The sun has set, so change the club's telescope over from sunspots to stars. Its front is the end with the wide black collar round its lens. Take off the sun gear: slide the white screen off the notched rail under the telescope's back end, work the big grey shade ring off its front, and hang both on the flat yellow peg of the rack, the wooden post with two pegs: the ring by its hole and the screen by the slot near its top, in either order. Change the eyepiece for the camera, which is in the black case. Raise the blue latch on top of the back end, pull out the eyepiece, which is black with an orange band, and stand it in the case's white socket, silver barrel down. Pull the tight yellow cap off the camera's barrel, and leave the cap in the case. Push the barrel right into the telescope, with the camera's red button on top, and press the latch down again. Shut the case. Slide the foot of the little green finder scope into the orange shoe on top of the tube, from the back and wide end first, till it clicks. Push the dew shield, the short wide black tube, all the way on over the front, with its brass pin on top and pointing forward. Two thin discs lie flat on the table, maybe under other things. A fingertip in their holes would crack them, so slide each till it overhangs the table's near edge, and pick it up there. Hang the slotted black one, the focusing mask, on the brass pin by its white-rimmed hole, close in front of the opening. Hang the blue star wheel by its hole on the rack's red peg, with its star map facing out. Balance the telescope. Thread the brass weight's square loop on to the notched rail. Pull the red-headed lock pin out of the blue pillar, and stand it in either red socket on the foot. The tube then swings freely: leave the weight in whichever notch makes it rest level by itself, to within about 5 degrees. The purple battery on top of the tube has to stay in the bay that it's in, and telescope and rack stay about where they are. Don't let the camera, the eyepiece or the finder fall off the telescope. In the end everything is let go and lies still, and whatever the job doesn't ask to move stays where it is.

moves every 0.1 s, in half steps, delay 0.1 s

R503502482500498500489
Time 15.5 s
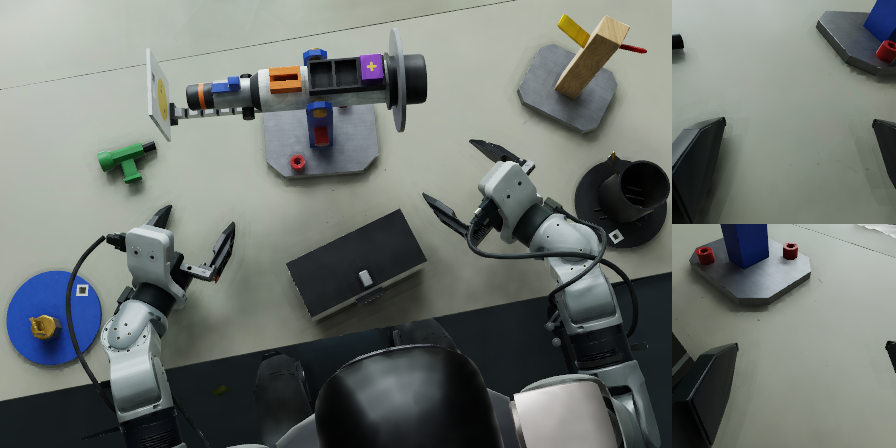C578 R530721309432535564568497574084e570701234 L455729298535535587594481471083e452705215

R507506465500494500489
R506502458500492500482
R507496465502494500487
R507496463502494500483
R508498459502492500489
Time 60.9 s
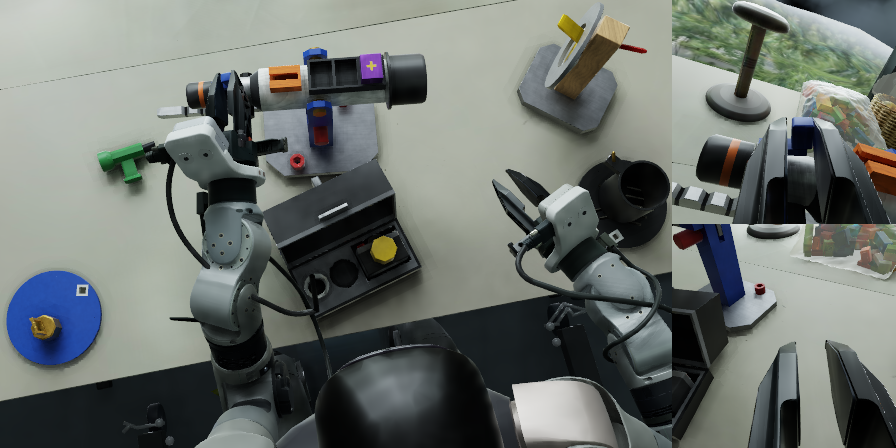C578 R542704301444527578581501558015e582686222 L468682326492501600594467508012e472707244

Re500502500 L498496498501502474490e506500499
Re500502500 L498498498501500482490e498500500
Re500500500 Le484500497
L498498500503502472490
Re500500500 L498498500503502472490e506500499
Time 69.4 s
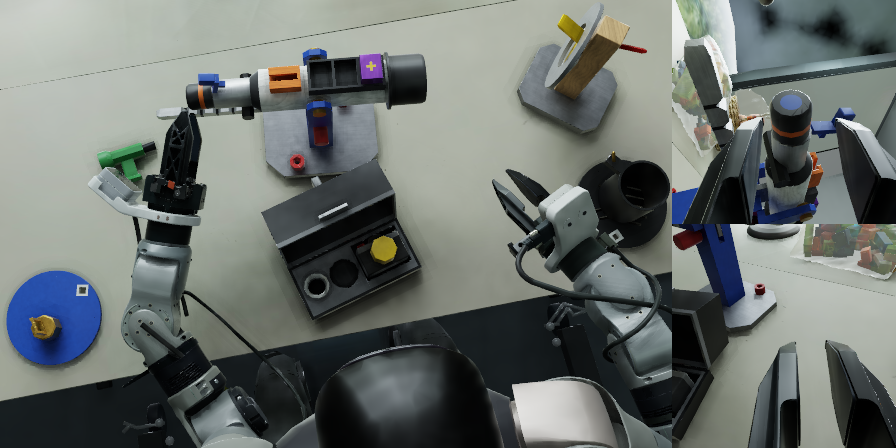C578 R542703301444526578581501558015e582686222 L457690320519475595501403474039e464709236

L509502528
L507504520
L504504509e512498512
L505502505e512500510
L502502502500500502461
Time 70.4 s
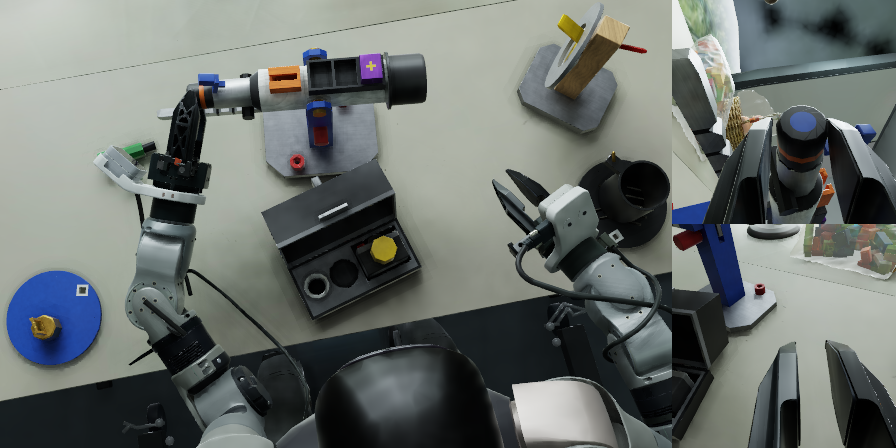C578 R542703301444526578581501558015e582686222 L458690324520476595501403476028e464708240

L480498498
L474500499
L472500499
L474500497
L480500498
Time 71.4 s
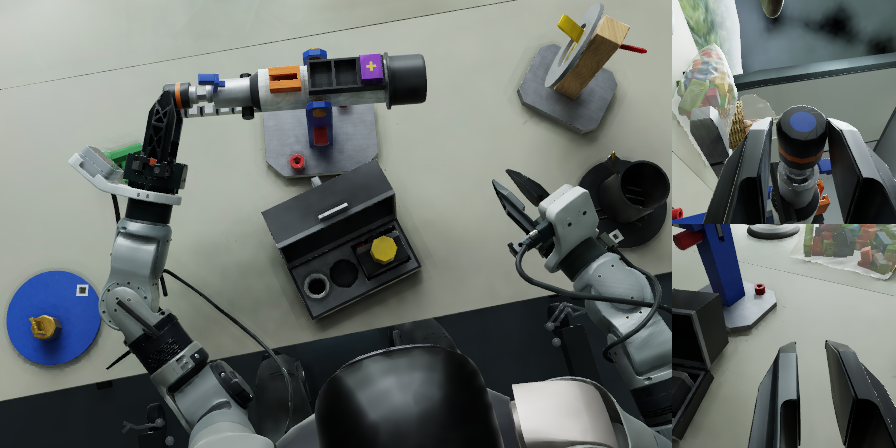C578 R542703301444526578581501558015e582686222 L452690324521476595502403476028e460706242

L492502499
L496498499
L496496499
L496494499
L496494499
L496496499
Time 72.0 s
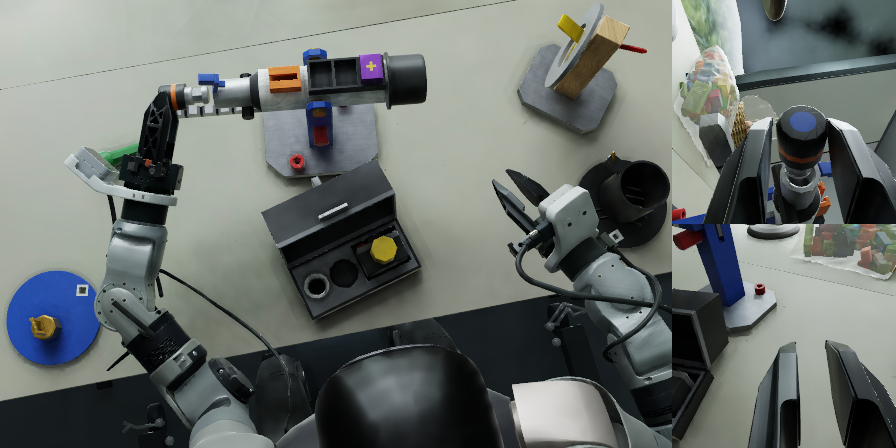C578 R542703301444526578581501558015e582686222 L451690324520477595502403476028e460706242

hold
hold
hold
L498496491501500504490
L497496485502500511490
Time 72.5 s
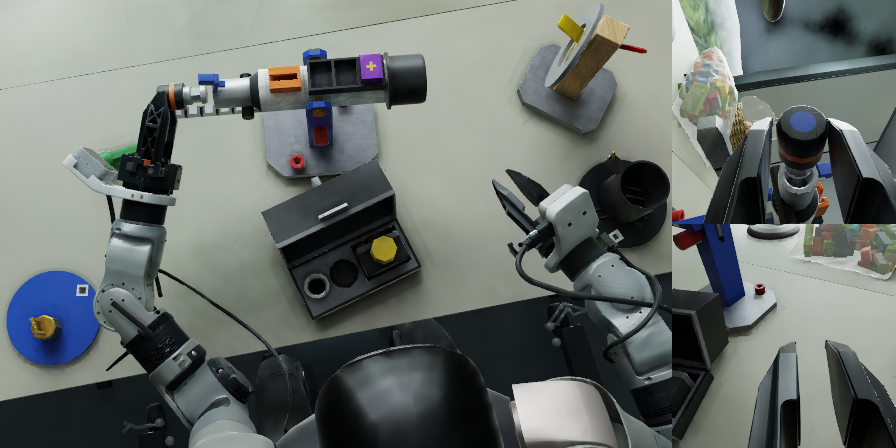C578 R542703301444526578581501558015e582686222 L450690324520477595502403476028e459706241

L495492475502502521490
L493492470503502529490
L500496447503504547490
L508502424505508562490
L527512409506514574490
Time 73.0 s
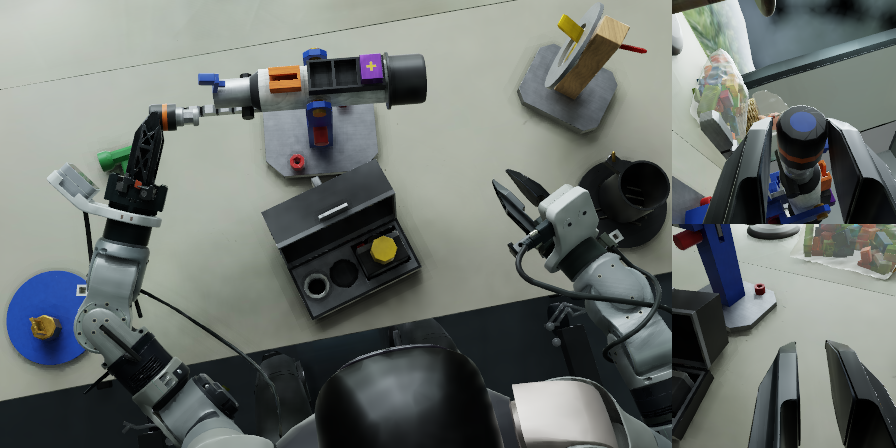C578 R542703301444526578581501558015e582686222 L449690314528481594527408473028e455706233

L542518406506518578490
L555528402508520579490
L559530401510524577490
L563532402512526576490
L565534402512530576490
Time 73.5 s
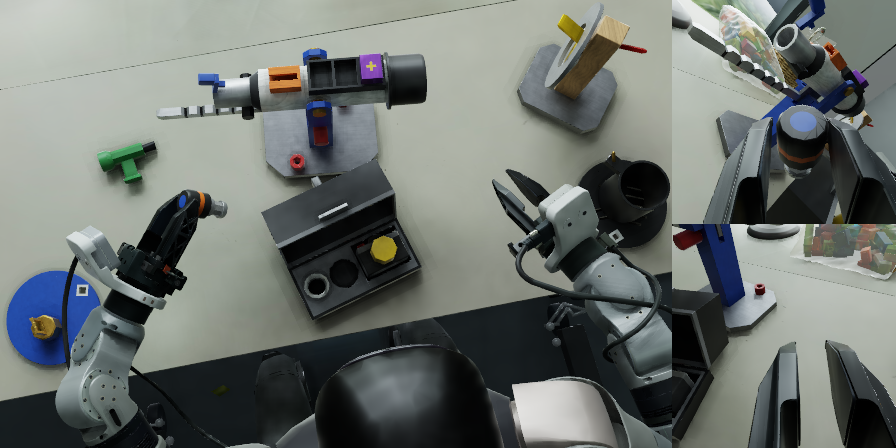C578 R542703301444526578581501558015e582686222 L460697291551499586566437460028e452704213

L571536405515534574490
L574538410517538574490
L591544436522542569490
L606550457524544566490
L594546487523536549490
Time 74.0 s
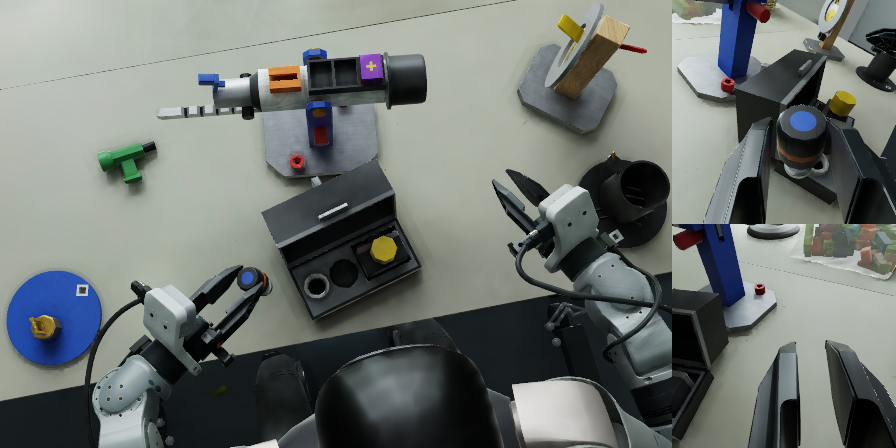C578 R542703301444526578581501558015e582686222 L478707274570520568571481432028e454700200

L577540504518526534490
L555530512512516523490
L541530510507510518490
L520522504502504511490
L506514501
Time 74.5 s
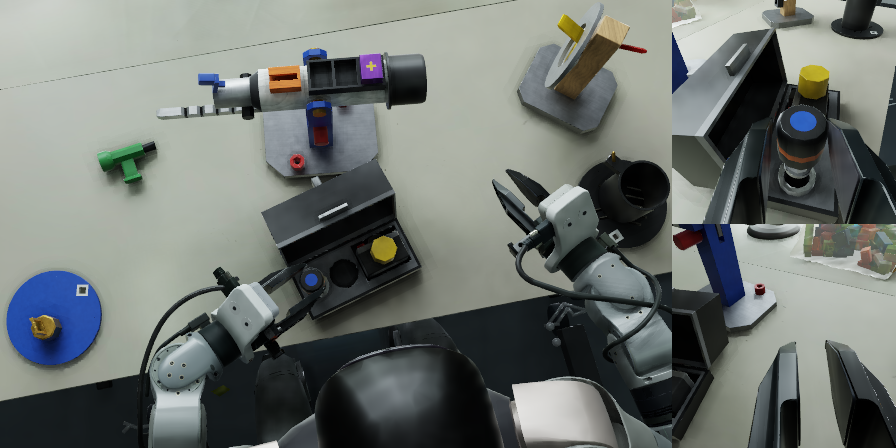C578 R542703301444526578581501558015e582686222 L491711275577525559560500420028e454702203

L496510499
L496508499
L494508499
L494508499
L496504499
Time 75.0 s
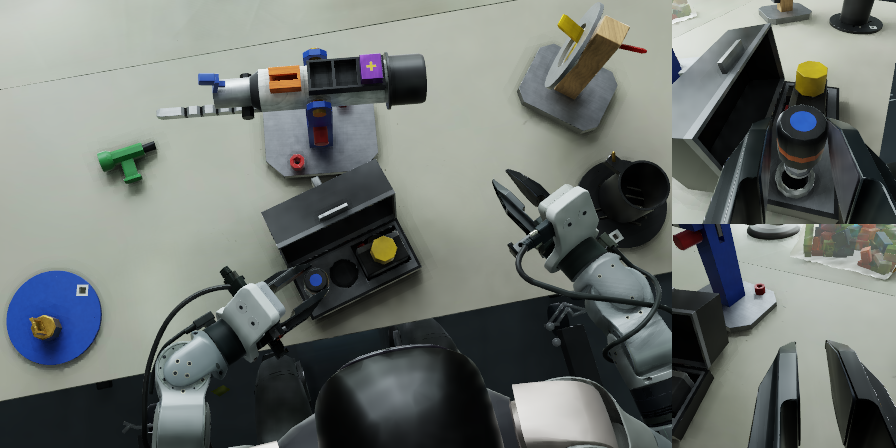C578 R542703301444526578581501558015e582686222 L491713275577527558560501420028e455702203

L496502501
hold
hold
L500506502
L500512502
L502518502
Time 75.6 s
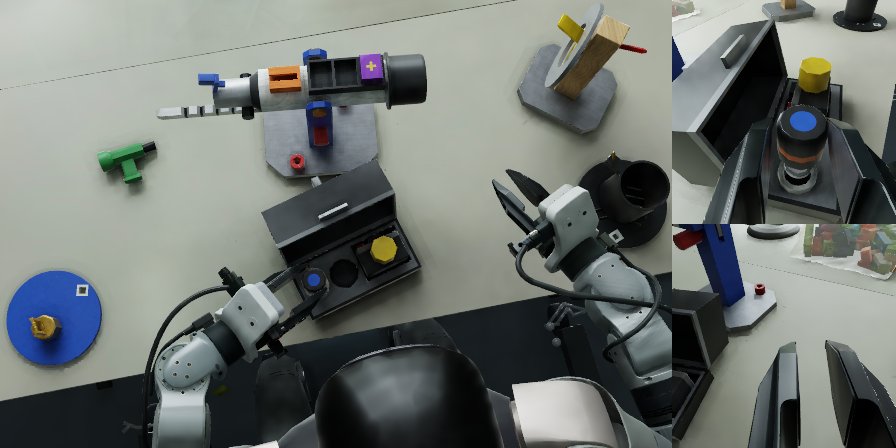C578 R542703301444526578581501558015e582686222 L490713275576527559561501421028e455702203

L504516501
L504516499
L502516498
L502518498
L500518498
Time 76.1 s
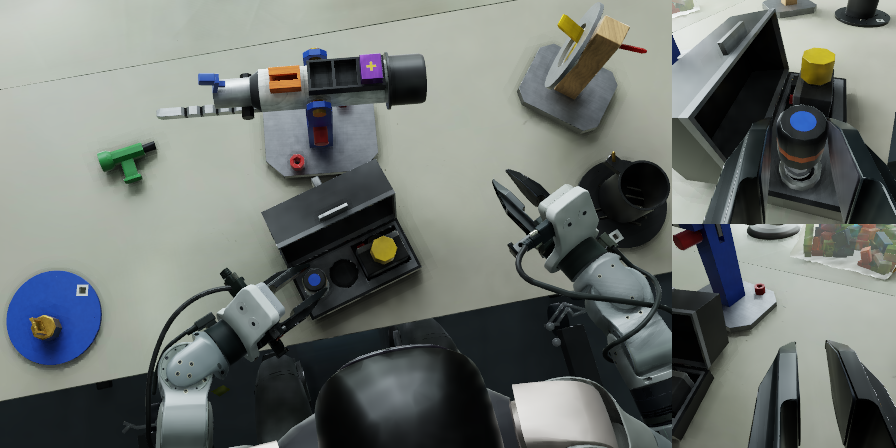C578 R542703301444526578581501558015e582686222 L491717276576526559561501421028e456703203

L500518500
L502518500
L502518498
L502516498
L502510498
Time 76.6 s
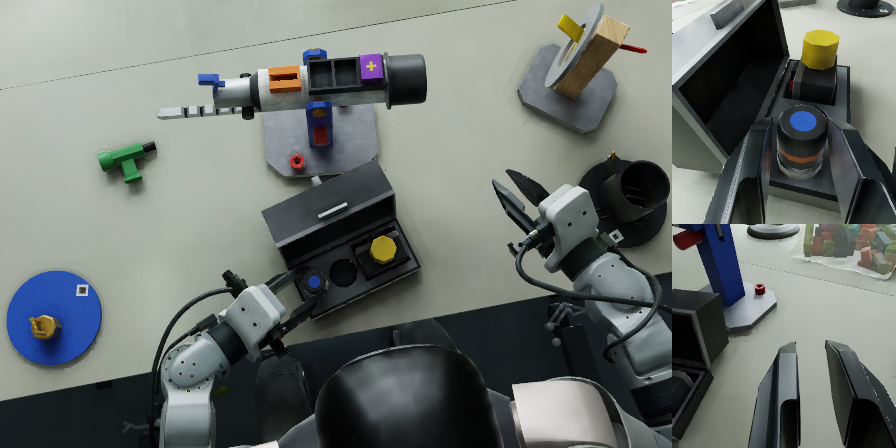C578 R542703301444526578581501558015e582686222 L490720276576527559561501421028e457703203

L502506498
hold
hold
hold
L502502498498500502514
L500502498498500502512
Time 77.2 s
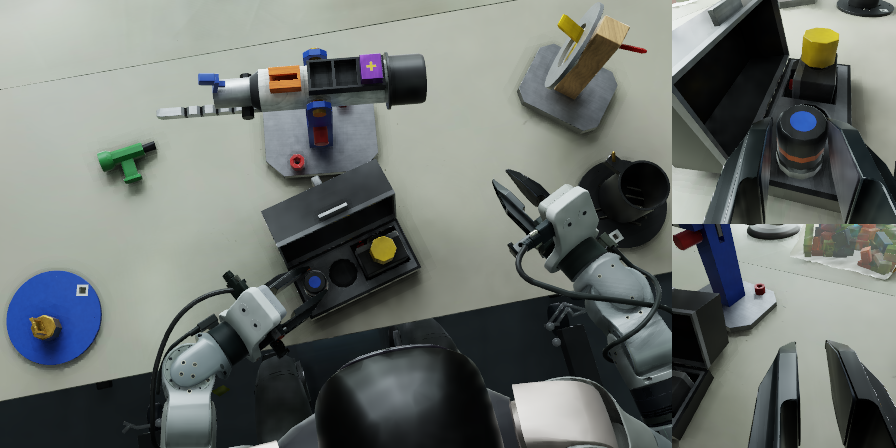C578 R542703301444526578581501558015e582686222 L491721276576526559561501421029e457703203

L500502500498500502510
L500494502
L500494502
L500496500
L500496500
hold
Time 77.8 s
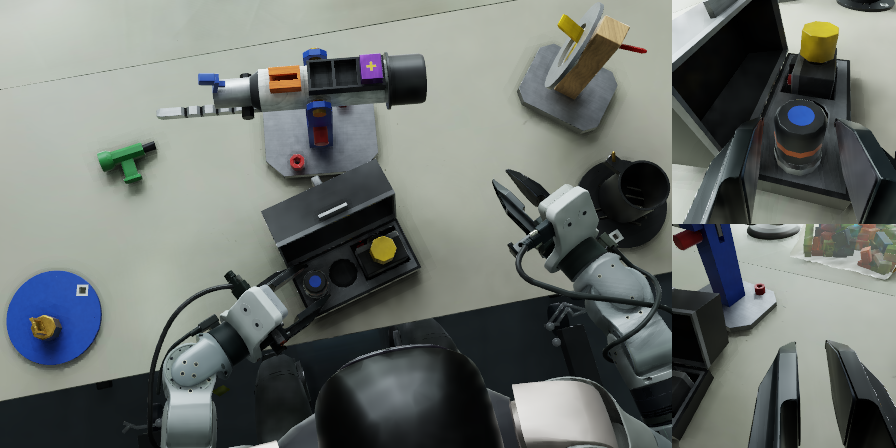C578 R542703301444526578581501558015e582685223 L491721275576528559561501421039e456702202

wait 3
R480504488496488497508 L479492484
R460506476493476493508 L459486468
R443510467492466490512 L444478463502498500500
R440510464490464490508 L439472466502494498500
R436512460489462492511 L418462503502470498500
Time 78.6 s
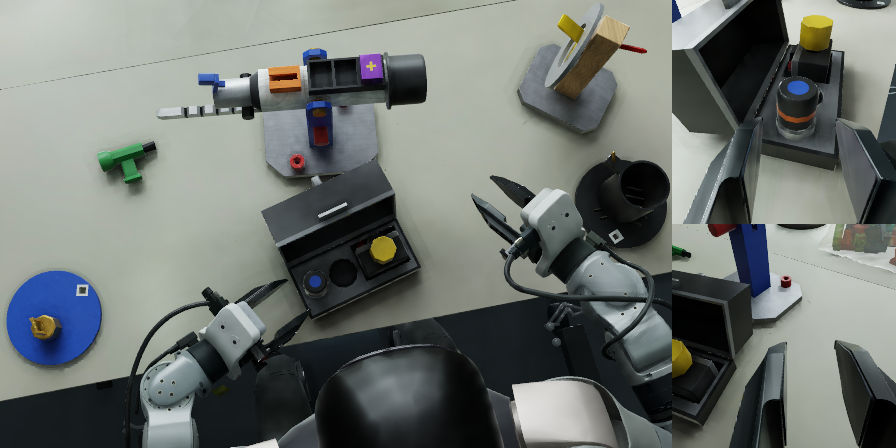C578 R535704297433532567570499571029e584684226 L482719270574528560563501422039e455699198

R433514455487460492507 L399454538502448498500
R434518451485460491510 L387452558500434500500
R434522449486462489507 L385454560500430500500
R444534449486466487506 L397462550500438500500
R452544450488468486500 L411468540500446498500
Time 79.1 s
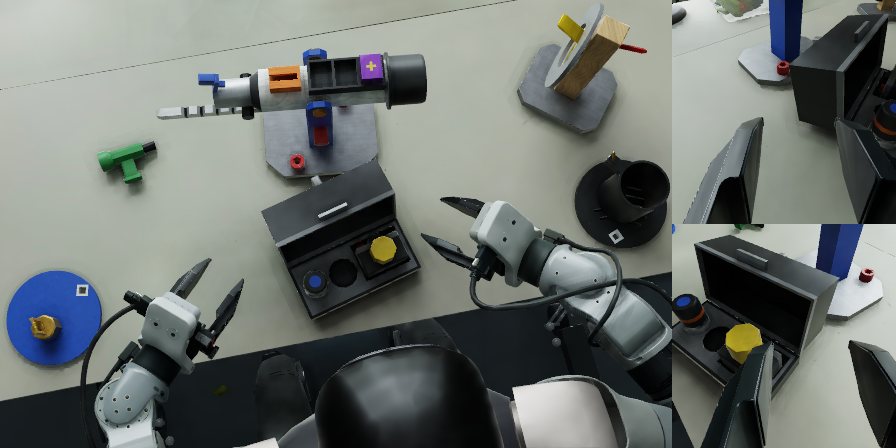C578 R521707288420542542547501588043e586682234 L461709280542527587590501456039e454697196

R465544457490474486500 L430478528498458498500
R472538464492480488500 L443484522498466500500
R484526477495488493500 L466492510498480500500
R492514486497494495500e502494511 L481498503498490500500
R497506495e503492507 L490502500
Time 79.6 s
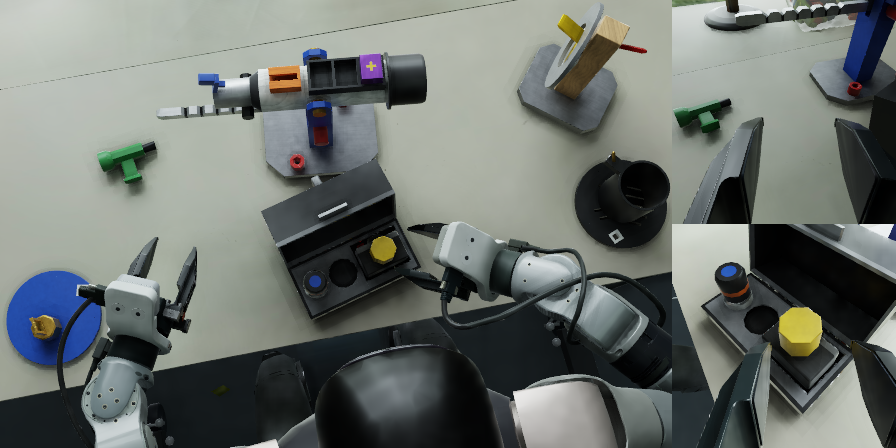C578 R516714282418550529534502594044e585683239 L452705284524526594597500476039e453699199

R498500500 L492502501
L494502501
L494502499
L494500499
L496500499
